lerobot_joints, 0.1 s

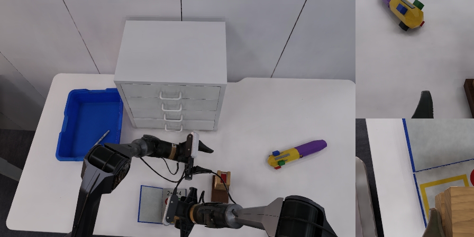R joints 68 108 -43 -25 0 15, 132 45 64, 12 48 -87, 98 -22 2, 46. L joints -27 134 -70 85 -59 -33, 308 -64 95, -9 -91 -40, -100 10 0, 69. Camera 1 7 1014, 46 4 -89, 2 -100 -4
{"right_j1.pos": 67.8, "right_j2.pos": 107.9, "right_j3.pos": -42.5, "right_j4.pos": -25.0, "right_j5.pos": -0.3, "right_j6.pos": 14.6, "right_grip.pos": 46, "left_j1.pos": -27.1, "left_j2.pos": 133.5, "left_j3.pos": -70.0, "left_j4.pos": 84.9, "left_j5.pos": -59.0, "left_j6.pos": -33.1, "left_grip.pos": 69}

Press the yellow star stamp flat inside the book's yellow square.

{"right_j1.pos": 67.5, "right_j2.pos": 107.7, "right_j3.pos": -42.9, "right_j4.pos": -29.0, "right_j5.pos": -3.9, "right_j6.pos": 18.5, "right_grip.pos": 0, "left_j1.pos": -27.1, "left_j2.pos": 133.5, "left_j3.pos": -70.0, "left_j4.pos": 84.8, "left_j5.pos": -58.9, "left_j6.pos": -32.9, "left_grip.pos": 70}
